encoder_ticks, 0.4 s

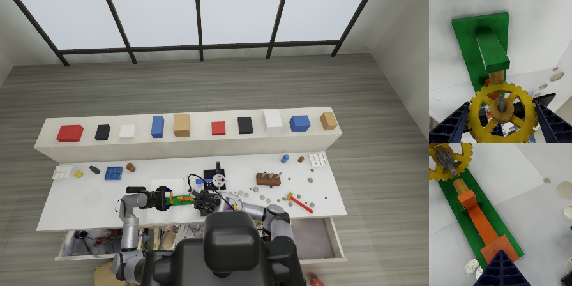R joints -46 -21 63 -93 -29 47 -74, 360 135 51, 35 62 -70, 87 -49 0, 0. L joints -8 38 10 -98 67 85 0, 359 271 79, 25 -45 -86, 96 4 26, 76. Camera 31 19 1317, 49 -2 -87, -5 -100 0
1524,1813,2768,991,1722,2587,1209,0,1952,2478,2158,936,2811,3012,2049,76

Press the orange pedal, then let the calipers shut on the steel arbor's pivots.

1532,1818,2777,1019,1724,2565,1201,0,1952,2475,2155,943,2809,3007,2054,35
